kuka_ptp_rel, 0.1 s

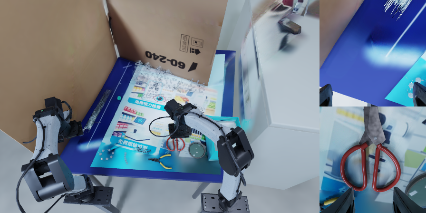R joints 38 107 82 -62 0 29, 283 -88 80, 5 4 -100, 16 -99 -3, 41. L joints 24 76 63 -68 0 0, 225 413 135, 14 7 -99, 41 -91 0, 84. Camera -154 -13 972, 57 2 -82, 6 -100 1

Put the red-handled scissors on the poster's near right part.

R: PTP_REL {A1 -0.12, A2 -4.33, A3 -3.99, A4 0.91, A5 -0.20, A6 -2.01}
L: GRIP(84.4)
